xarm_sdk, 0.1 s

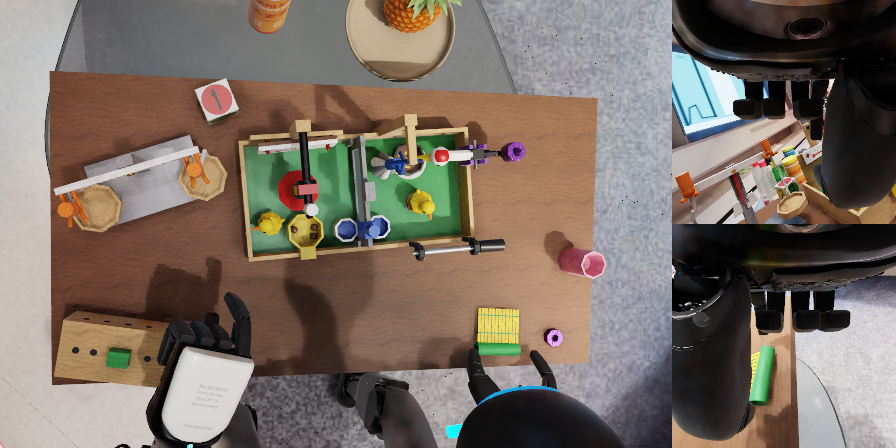R 75 -238 187, 53 -3 -84, 6 100 0, 89, tips -31 -46 210, -32 -152 218, -11 -72 124, 12 -75 124, 33 -86 130. L 180 195 316, 68 -12 -72, 60 -47 64, 32, tips 3 77 200, 4 127 207, 10 76 122, 32 81 120, 54 87 122. Camera 314 189 1016, -4 -18 -98, 3 -98 18
right.set_servo_cartesian([75.1, -237.6, 186.9, 179.8, 32.3, 176.7])
right.set_gripper_position(725)
right.move_thumb(-30.7, -46.2, 210.1)
right.move_index(-32.4, -152.1, 217.6)
right.move_middle(-11.0, -71.5, 124.2)
right.move_ring(12.1, -75.4, 124.0)
right.move_little(32.5, -85.6, 130.3)
left.set_servo_cartesian([180.1, 194.5, 316.2, 138.3, -14.5, 64.6])
left.set_gripper_position(262)
left.move_thumb(3.5, 77.4, 199.9)
left.move_index(4.3, 127.0, 207.3)
left.move_middle(9.9, 76.1, 121.9)
left.move_ring(32.2, 80.5, 120.1)
left.move_little(53.6, 86.6, 121.7)

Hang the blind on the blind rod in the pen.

right.set_servo_cartesian([79.1, -237.7, 176.9, 179.9, 32.0, 176.7])
right.set_gripper_position(785)
right.move_thumb(-30.7, -46.8, 210.1)
right.move_index(-32.4, -151.6, 217.7)
right.move_middle(-11.0, -71.6, 124.1)
right.move_ring(12.1, -75.5, 123.8)
left.set_gripper_position(250)
left.move_thumb(3.5, 76.8, 200.1)
left.move_index(4.3, 127.4, 207.4)
left.move_middle(9.9, 76.1, 121.8)
